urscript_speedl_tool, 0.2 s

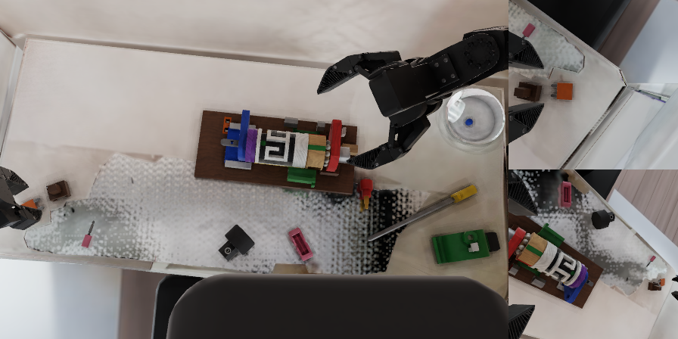R 107 695 212, -59 79 -13, -38 -14 91, 100. L -356 785 114, 2 100 2, -52 -1 85, 44. Camera 855, 0 98 21, 100 0 0

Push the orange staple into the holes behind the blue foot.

speedl(in_tool([0.000, 0.000, 0.000, 0.00, 0.00, 0.00]), a=5) # right
rq_move(18) # right
speedl(in_tool([0.030, 0.010, 0.002, 0.02, 0.03, 0.08]), a=5) # left
rq_move(152) # left
